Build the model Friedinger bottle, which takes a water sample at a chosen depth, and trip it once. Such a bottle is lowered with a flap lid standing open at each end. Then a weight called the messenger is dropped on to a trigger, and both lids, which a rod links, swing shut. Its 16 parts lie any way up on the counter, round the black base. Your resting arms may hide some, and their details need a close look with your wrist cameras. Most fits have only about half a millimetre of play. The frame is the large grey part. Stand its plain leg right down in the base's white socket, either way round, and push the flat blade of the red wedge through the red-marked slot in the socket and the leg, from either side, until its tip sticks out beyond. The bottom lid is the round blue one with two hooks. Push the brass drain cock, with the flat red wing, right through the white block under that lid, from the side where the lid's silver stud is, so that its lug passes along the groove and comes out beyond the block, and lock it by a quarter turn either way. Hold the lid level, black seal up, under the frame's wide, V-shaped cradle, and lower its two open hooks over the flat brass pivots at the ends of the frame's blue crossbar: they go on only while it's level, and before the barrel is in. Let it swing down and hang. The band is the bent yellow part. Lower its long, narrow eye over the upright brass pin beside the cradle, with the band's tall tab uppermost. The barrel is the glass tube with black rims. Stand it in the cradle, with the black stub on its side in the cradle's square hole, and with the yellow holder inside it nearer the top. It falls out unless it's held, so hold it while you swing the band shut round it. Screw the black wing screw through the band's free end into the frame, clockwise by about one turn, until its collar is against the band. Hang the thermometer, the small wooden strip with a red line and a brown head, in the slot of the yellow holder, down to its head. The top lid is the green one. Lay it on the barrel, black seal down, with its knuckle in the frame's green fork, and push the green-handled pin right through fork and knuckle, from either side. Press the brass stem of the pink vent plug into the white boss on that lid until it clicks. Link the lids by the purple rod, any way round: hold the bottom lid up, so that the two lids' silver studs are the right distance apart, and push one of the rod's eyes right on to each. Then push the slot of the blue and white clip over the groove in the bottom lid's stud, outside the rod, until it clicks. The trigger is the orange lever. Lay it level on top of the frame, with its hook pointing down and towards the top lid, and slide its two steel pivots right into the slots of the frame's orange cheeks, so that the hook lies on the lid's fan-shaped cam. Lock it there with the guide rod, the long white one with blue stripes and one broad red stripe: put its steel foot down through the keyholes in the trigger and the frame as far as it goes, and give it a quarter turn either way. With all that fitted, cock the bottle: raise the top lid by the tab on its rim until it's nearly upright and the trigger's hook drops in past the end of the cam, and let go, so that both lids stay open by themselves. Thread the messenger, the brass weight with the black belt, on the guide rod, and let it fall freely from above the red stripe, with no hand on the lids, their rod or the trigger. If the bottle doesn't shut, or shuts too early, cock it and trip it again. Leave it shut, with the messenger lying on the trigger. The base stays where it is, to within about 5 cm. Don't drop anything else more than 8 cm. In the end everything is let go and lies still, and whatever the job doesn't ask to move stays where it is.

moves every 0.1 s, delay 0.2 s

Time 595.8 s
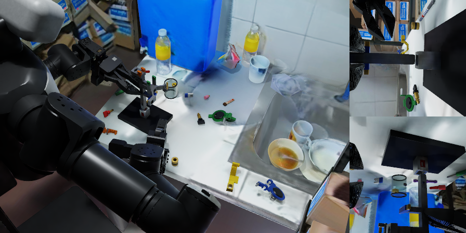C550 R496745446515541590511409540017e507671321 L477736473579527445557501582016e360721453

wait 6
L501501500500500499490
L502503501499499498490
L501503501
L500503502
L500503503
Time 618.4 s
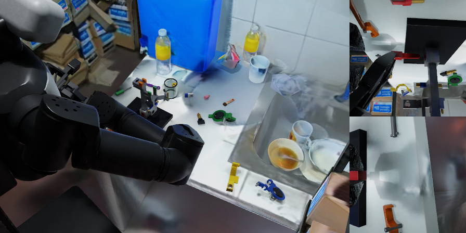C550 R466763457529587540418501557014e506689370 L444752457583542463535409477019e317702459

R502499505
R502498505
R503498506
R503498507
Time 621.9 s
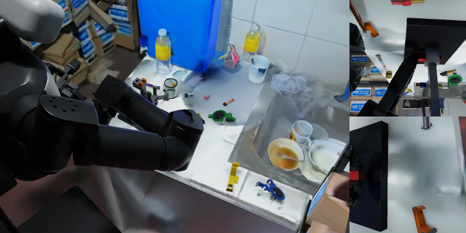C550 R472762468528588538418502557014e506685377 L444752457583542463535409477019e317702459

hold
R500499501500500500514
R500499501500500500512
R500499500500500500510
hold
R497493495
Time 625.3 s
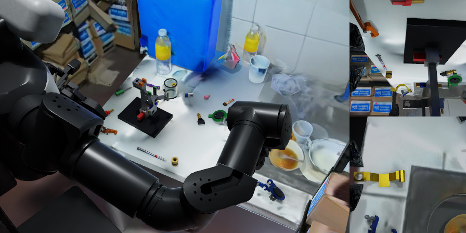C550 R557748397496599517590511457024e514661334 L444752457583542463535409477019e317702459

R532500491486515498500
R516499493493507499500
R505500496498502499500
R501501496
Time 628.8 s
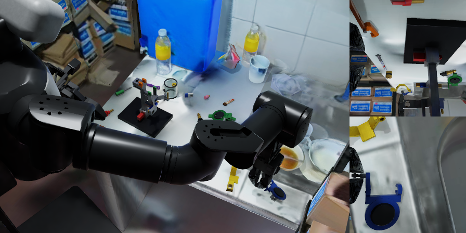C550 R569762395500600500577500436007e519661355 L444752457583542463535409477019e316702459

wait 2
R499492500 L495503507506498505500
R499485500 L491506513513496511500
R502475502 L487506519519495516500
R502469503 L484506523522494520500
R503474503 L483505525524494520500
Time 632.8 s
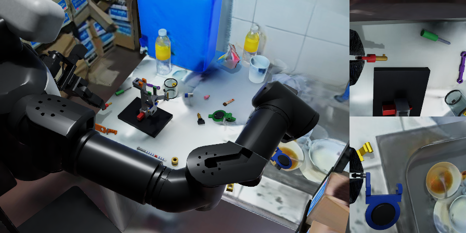C550 R567732407519595525576502435006e516652332 L440757477555583512574459447005e322705460

R471473541513510496494 L475477546531496491497
R468478541510511498494 L475478544530497492497
R467480542508512500494 L476480542530497493497
R464483545506512502494 L484480537531498496497e494496473
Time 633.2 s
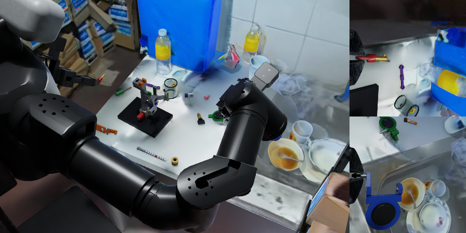C550 R559719424533586540566509426006e513652324 L433745499565559549571476434005e309697450

R462485547505512504494 L492481530532500499497e503506482
R462487546505512508494 L507475522535502503497
R463488545506513510494e508520538 L518473515537504507497
R466490542507512516494e505520535 L530468508538506510497
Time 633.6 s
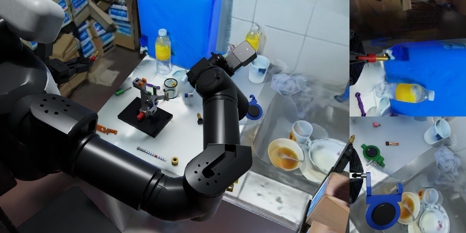C550 R544711444537584540546521414006e516656333 L429732516567520572571513430005e307696445

R463493541509510522494 L534467505540506514497
R471494537512510527494 L537465503541506515497
R470496536514509531494 L538464503541505515497e522511531
R474498533514510533494 L538464504542504516497e523508531
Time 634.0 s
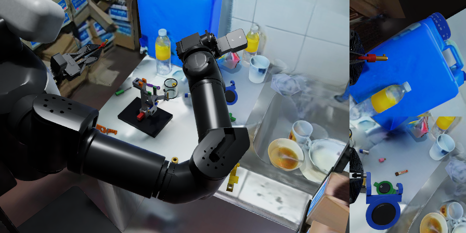C550 R530707461518586547522543413006e517663345 L442718518572490568557564448005e314700455

R471498533514508534494 L537464504541504517497
R472499532514509535494e489538511 L536464504542504519497
R473498533514509535494e483547512 L536464503543503519497
R471499533515509536494 L534470500542504517497e519491534
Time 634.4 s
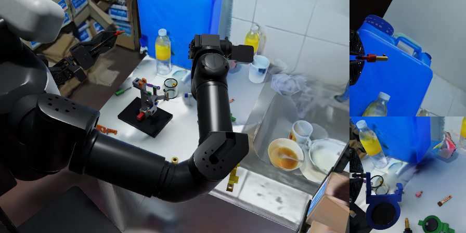C550 R519705476486575565485563424006e514673350 L457703520581472551534594497005e323701469

R473499532515509536494 L532475497541505515497
R479500523511507528494e461557520 L527484493540507513497
R486502514507505519494 L524489488539509511497
R496498507504503509494 L519499483538511509497
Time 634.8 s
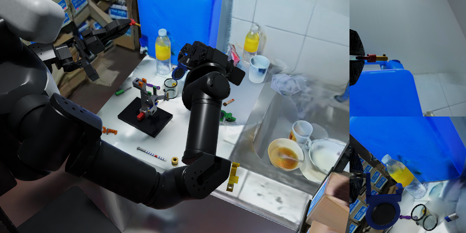C550 R508703488466551579451562439006e506691356 L469693518590467529517587547005e329698481

R499501502501501503494e486514509 L516503480537513508497
Re485515510 L515509479536514508497
L514507478536515508497
L514508478536515508497
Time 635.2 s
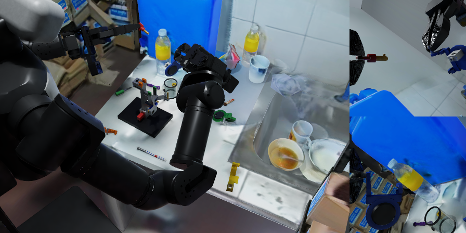C550 R506704491463543583442559444006e498700360 L477694507596474489522545587005e335691492

Re488510509 L514506478537515507497
Re484513512 L514506478536515507497
L514505477536515507497
L515505477536516507497
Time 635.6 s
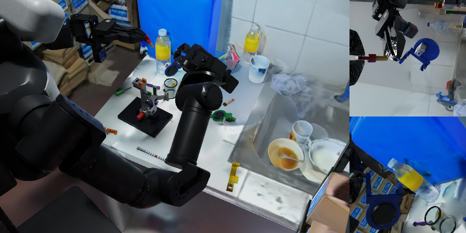C550 R506704491463543583442559444006e494703363 L482699497592500460540498592005e342686499

Re489508509 L516504474535517506497
Re487509510 L516503473535516506497
L515503472536516506497
L512500476528513505497
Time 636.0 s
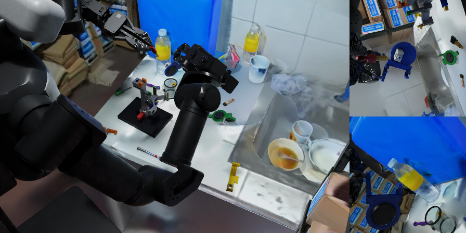C550 R506704491463543583442559444006e491706365 L488704488579535450561460568004e352681504

L510499481520510503497
L505501488512506502497
L503500491506504501497
Re496502503 L501501495503502501497
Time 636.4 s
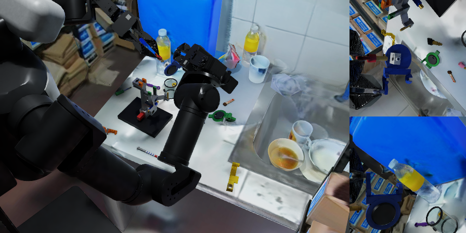C550 R506703491463542583441559444006e490707366 L491704482570554453572445543005e360677507

Re496502503 L501500497
L500500498
L500500498
L500500498
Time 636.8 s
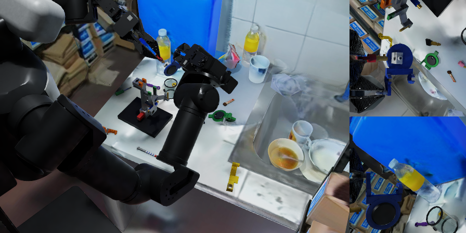C550 R506703491463542583441559444006e489707367 L492704481569556454572444540005e361676508

L500500498
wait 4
L502504500501502499497
L504509501502504498497
L504509502
L502507502
L501504501e500493503
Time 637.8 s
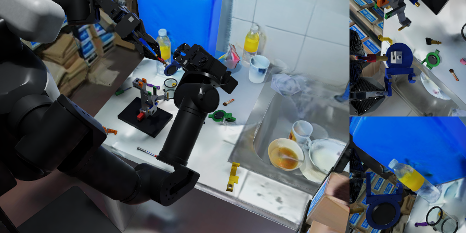C550 R506703491463542583441559444007e489707367 L493706480568556453573442536005e363677507

L501505502e499491503
L501505505
L501505504
L502504503
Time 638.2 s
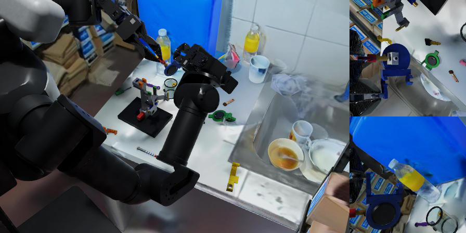C550 R506703491463542583441559444007e489707367 L494708480568556452573442536005e364675508

L503504503
L502504502
L501503501e500493503
L501502501e499493503
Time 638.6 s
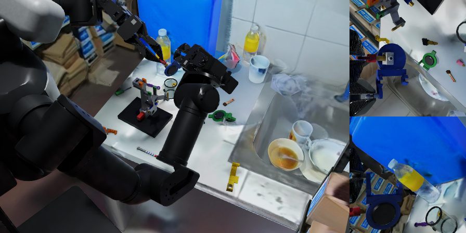C550 R506704491464542583441559444007e489707367 L494709482568556452573442536005e364675508

hold
hold
hold
hold
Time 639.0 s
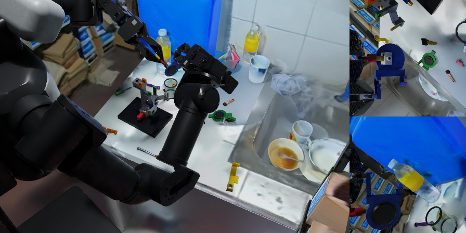C550 R506704491463542583441558444006e489707367 L495709482568556452573442536005e365674509

L502504502500499499497
L504507503499499499497
L504507503
L503504502
L502503501
L502503501499499499497
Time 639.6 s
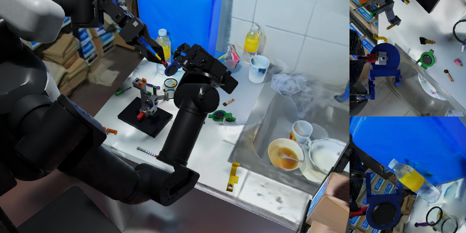C550 R506703491463542583441559444006e489707367 L496711483569555452572442537005e365675508

L502502500e500494502
L501502500e501493503
L500501502
hold
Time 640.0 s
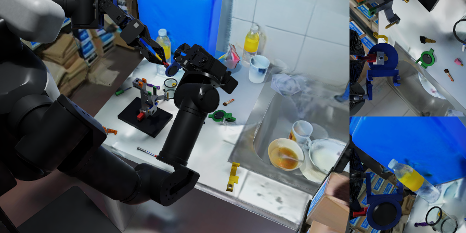C550 R506704491464542583441559444006e489707367 L496712483569554452572442539005e366674508

hold
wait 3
L500501501497495498497
L501500500494490496497
L500500500491485494497
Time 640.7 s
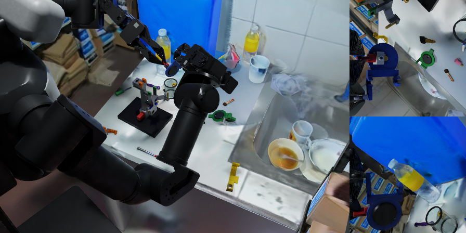C550 R506704491464542583441559444006e489707367 L497712483570553452571442540004e365674509

L499500500490482492497
L498500500489482492497
L498500500488482492497
L498500500488481492497
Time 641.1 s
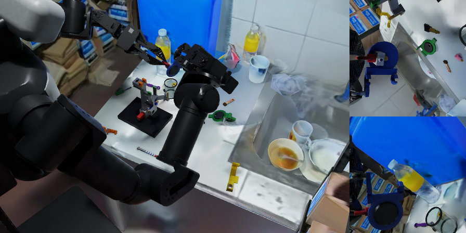C550 R506703491464542583441559444007e489707367 L497712483586538466551443565004e356677507

L498500500489481493497
L498500499489482493497
L499500500489482492497
L499501500488481492497
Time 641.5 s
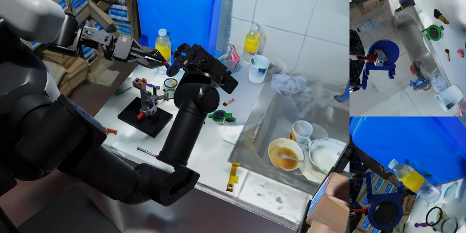C550 R506703491463542583441559444007e489707367 L497712483595525483527450582005e351682504

L499500500488481492497
L499500500488481492497
L500500500488481492497
L500500499488482492497
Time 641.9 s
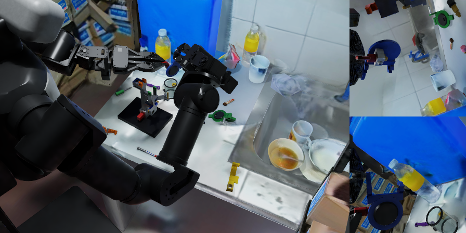C550 R506703491463542583441559444007e489707367 L497712483599512508497464593005e350690499

L500500499488482492497
L500500500487481492497
L500500500487481492497
L500500499491486494497
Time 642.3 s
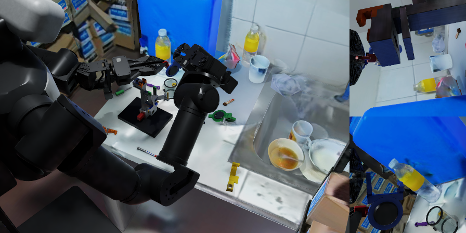C550 R506704491463542583441559444007e489707367 L497712484594505533468482593005e354700491

L501500499494491495497
L501500500496496497497
hold
hold
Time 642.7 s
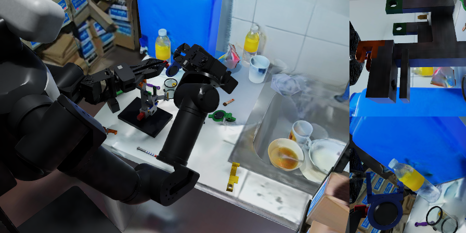C550 R506704491463542583441559444007e489707367 L497712484587502549451495587005e359708483

hold
L500500500500500500514
L500500500500500500509
L499500500500500500506
L499499499
